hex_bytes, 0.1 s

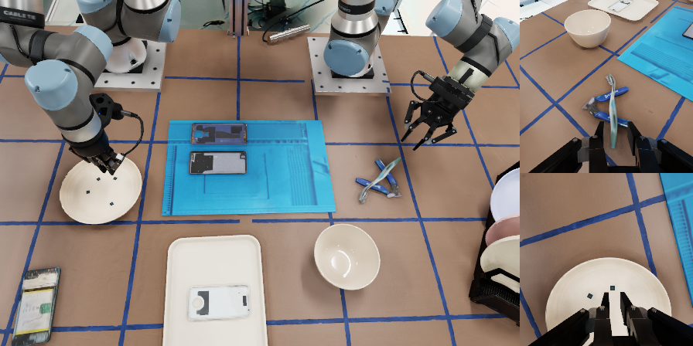R -330 758 411, 0 100 0, 97 0 -26, 17. L 441 706 488, -45 77 -45, -68 3 73, 33. Camera 814, 6 88 48, 100 -7 0

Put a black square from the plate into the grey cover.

8007FF85B800800800CFE800800800800800800A23
